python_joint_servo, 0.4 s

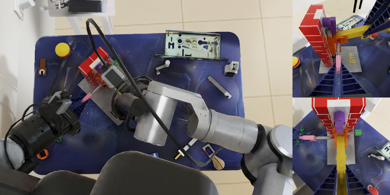R joints -64 -22 62 -111 -46 82 -59, 306 107 187, 23 42 -88, 88 -48 0, 18. L joints -20 90 -87 -138 -63 46 -27, 264 212 168, 75 -41 -53, -48 -88 0, 10. Camera 138 -1 1166, 18 5 -98, 28 -96 0
right.servo_j([-1.117, -0.391, 1.078, -1.944, -0.801, 1.432, -1.034])
right.gripper.move(0.018)
left.servo_j([-0.348, 1.572, -1.512, -2.403, -1.096, 0.809, -0.465])
left.gripper.move(0.010)

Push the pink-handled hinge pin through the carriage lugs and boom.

right.gripper.move(0.000)
left.servo_j([-0.367, 1.562, -1.504, -2.404, -1.057, 0.803, -0.442])
left.gripper.move(0.000)
